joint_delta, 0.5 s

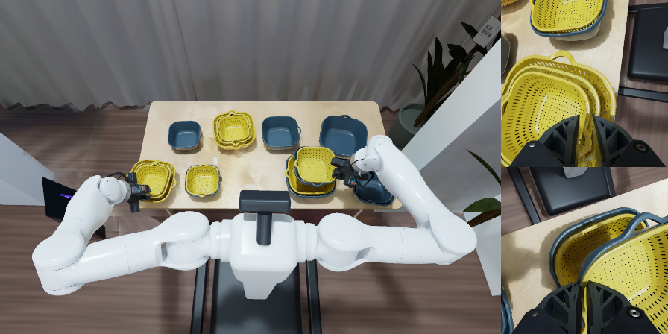R joints -22 2 14 -116 -10 -47 61, 332 -303 171, 10 30 -95, 33 89 32, 4. L joints 41 24 -6 -108 -22 -14 -39, 266 446 122, 34 -30 -89, -94 -16 -31, 12. Camera -193 31 1240, 46 0 -89, 1 -100 0

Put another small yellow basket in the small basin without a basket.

R460478452522382523392496 L510447519515515532536499
